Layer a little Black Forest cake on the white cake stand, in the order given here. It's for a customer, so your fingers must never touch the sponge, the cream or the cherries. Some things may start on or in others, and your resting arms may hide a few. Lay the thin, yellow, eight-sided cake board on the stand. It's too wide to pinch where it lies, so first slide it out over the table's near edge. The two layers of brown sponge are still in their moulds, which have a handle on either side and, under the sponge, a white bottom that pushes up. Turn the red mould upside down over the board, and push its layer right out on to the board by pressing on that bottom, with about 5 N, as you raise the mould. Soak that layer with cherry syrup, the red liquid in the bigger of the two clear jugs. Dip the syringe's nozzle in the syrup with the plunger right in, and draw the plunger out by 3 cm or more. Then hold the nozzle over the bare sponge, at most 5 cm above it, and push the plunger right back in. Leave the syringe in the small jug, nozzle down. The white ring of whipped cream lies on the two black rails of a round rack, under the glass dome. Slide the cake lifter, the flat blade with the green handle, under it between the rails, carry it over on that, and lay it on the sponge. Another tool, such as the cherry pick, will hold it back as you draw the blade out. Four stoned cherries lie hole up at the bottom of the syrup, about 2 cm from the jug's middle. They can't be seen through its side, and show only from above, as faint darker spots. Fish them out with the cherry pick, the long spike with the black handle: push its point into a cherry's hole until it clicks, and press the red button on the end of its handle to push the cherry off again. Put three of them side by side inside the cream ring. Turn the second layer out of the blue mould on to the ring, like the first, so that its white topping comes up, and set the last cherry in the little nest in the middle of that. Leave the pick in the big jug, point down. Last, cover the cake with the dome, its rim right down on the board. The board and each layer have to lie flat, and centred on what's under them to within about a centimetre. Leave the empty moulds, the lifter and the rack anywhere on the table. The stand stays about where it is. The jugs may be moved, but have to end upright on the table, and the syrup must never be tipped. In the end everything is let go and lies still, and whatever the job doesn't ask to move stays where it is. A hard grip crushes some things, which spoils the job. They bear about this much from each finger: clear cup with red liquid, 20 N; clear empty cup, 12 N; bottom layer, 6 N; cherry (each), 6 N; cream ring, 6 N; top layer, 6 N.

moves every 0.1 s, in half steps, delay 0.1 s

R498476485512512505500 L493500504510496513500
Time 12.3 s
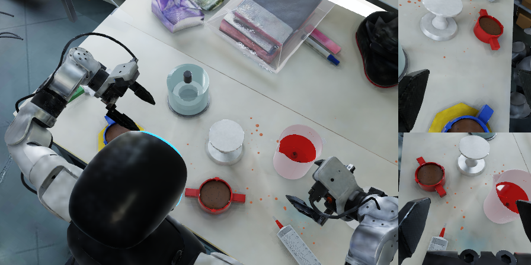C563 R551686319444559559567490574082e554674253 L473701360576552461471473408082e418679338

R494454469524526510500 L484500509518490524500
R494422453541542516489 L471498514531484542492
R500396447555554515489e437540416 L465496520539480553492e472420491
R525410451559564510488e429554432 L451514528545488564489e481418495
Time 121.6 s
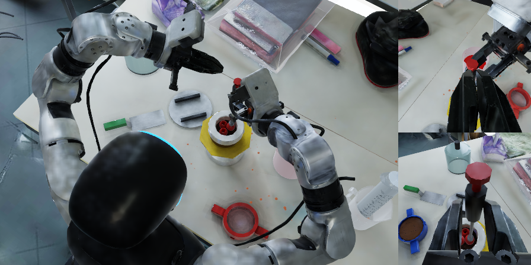C563 R519671358452542577585500553017e555668288 L516654357590544494492501400000e440653351

L547530498
L530532499
L515530503
L502528503
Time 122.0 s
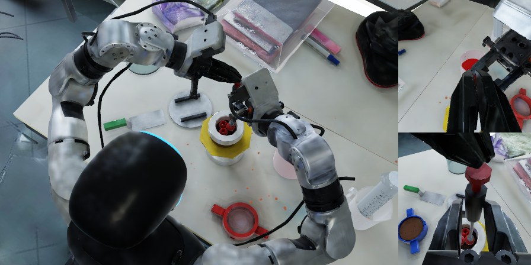C563 R519671358452542577585500553017e555668288 L522658357590544493492500400000e444656353

L503524501
L500516500
L498508501
R500496500 L492482502
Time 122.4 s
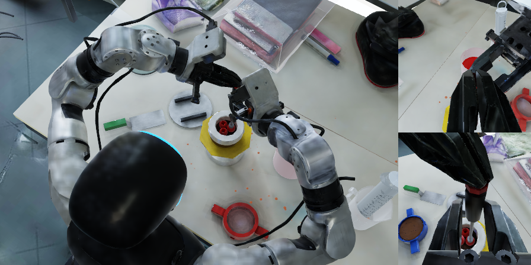C563 R519671358452543577585500553017e555668288 L522662357590543493493500400000e443658353

R501492502 L484458504
R500478500 L452452504500500500500
R500464500 L422464505
R517464493500504500490 L413506476504520482514
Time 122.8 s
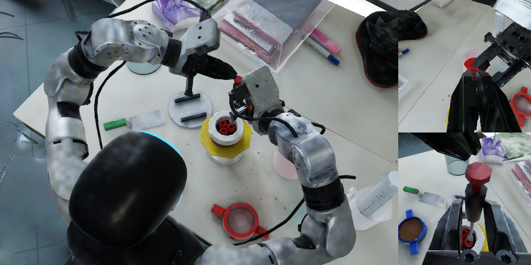C563 R519669359452542577585499553017e555667288 L517656358590544495494502400000e440656351

R537470488498512501490 L423546445509538467508
R577482477498526501490 L434564425521548456510
R602488470500536500490 L446552416532552454505
R623492465500544500490 L443552429535544469509
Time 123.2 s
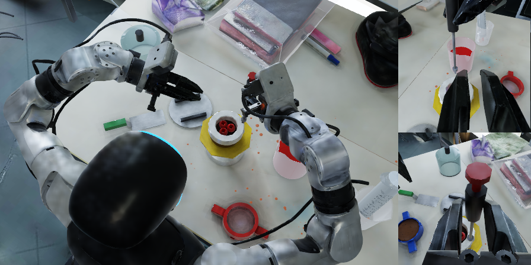C563 R528664356460542582590500544017e556664285 L502669352593531479477501403011e421666343

R622494463500544500490 L436560449538534486506
R620498464501542502490 L432578465534526504507
R618506465501542502490 L431588472533522514505
R584532471506530503490e499518434 L429594476531518519507
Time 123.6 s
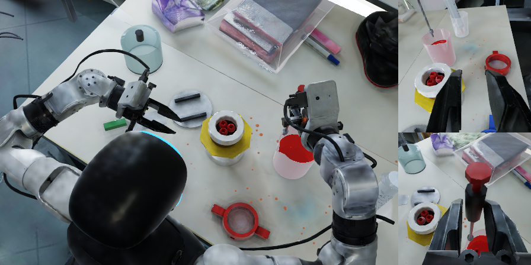C563 R549665350483543589598500518017e558664273 L491683343589530466460517410020e411674332

R555558476509520504490e494538432 L427600477528516521505
R526572481514510504490 L427602484528516525508
R514562485519506501490 L425604490528516533506
R514562485518506499490 L431598516525510552510
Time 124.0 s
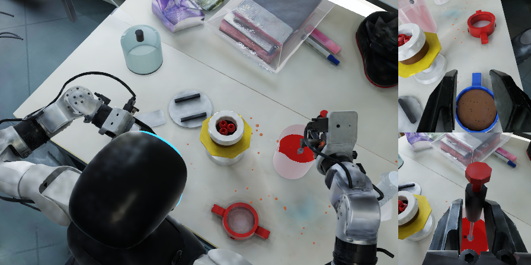C563 R560682344493541591600507504017e557672261 L477704340579550465448525418030e407676325

R515564487518506499490 L436590536521502569508
R515550489513506499490 L448572555514494577510
R511540491510504497490 L456558560508488578506
R509524492508502498490 L466544545501486564506
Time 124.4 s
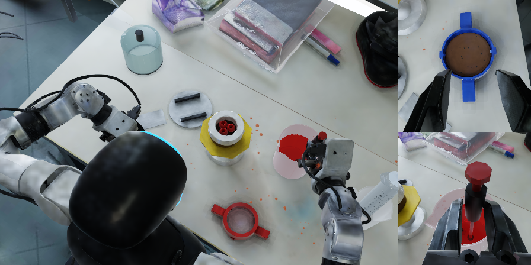C563 R562692342496535594600509501017e553681255 L470714348557578473441516421041e409673329

R509524488507500501490 L465540527497488552500
R509520488 L469532506494492531500
R508520486505498502490 L481518499497496515500
R505510493 L487510493497498506500
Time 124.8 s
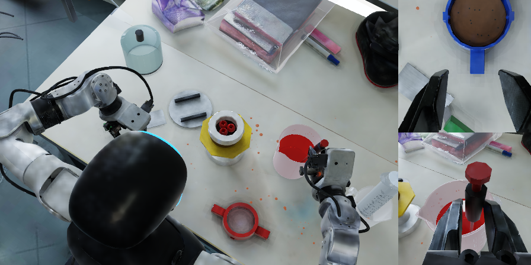C563 R563697340496531595599510500017e551684253 L466719354537590477443503418045e413671335

R502504495 L493504495
L494504494
R496500498 L495504496
L496502498
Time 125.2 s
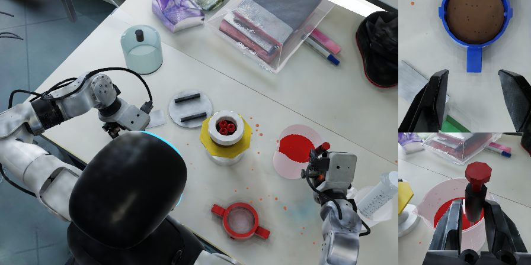C563 R564697340496529596599511501017e550685252 L466719354536590477443502418045e413671335

L496502498
hold
hold
hold
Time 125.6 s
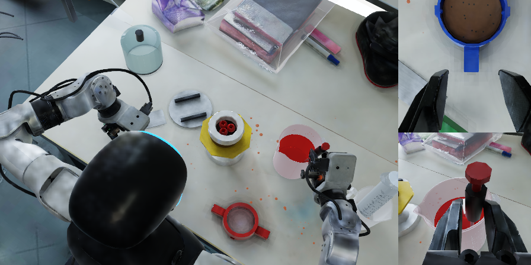C563 R564697340496529596599511501017e550685252 L465720353535590476443501418045e413671335

hold
hold
R500502500500500500528 L504514500500500500496
R500502500500500500528 L509528495
R500502500500500500522 L510542494
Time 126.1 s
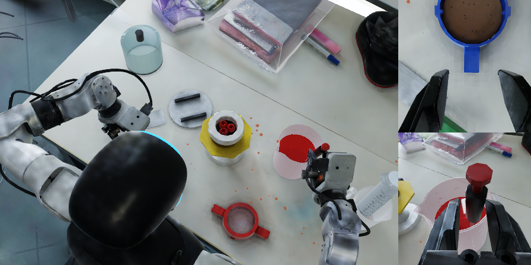C563 R564697340496529595599510501030e550684252 L465721353536590476443501418043e413672335

R500502500500500500505 L509544492
R502490476 L510538494
R503478452 L509534495
R476462442507496521500 L505520497
